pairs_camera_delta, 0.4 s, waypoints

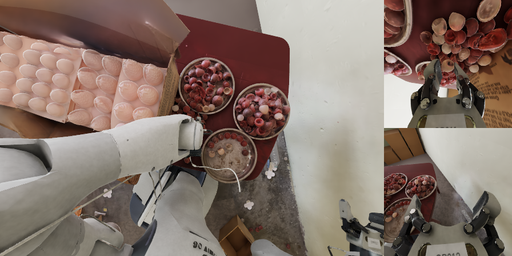R 501 222 415, 28 -92 26, 95 30 3, 126. L 4 -22 628, 12 -16 98, -99 -4 11, 29. Camera 704, 0 4 -100

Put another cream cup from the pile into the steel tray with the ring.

L: position x=+80 y=+61 z=-9 rotation rx=-6.4 ry=+2.7 rz=-25.6 grip=-6
